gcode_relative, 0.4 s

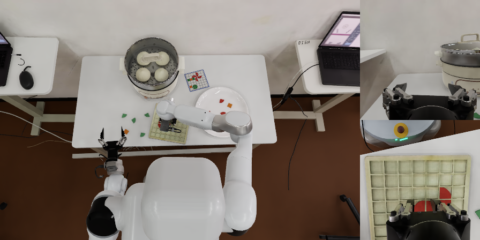R 454 43 18, 5 0 -100, 17 98 1, 37. L 380 319 194, 97 15 -18, 14 -99 -8, 90. Camera 49 -21 1396, 30 0 -95, 2 -100 1

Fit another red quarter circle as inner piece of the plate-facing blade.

T1 G91 G1 X6.9 Y12.3 Z1.4 A0.0 B0.2 C0.2 S16.3
